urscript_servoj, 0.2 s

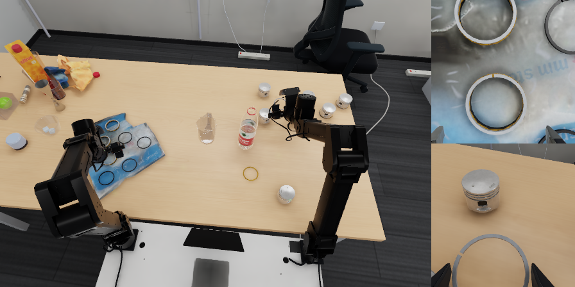R joints 5 116 70 21 -10 -7, 560 -237 72, 85 23 -47, 27 -96 1, 56. L joints 27 75 45 -32 1 -1, 270 434 57, 38 18 -91, 44 -90 0, 72. Camera -158 1 867, 54 3 -84, 6 -100 1
servoj([0.0899, 2.0279, 1.2241, 0.3634, -0.1693, -0.1293]) # right
rq_move(91) # right
servoj([0.4675, 1.3084, 0.7785, -0.5582, 0.0160, -0.0105]) # left
rq_move(45) # left

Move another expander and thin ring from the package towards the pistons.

servoj([0.1310, 2.1264, 1.3705, 0.3438, -0.1076, -0.0871]) # right
rq_move(123) # right
rq_move(44) # left
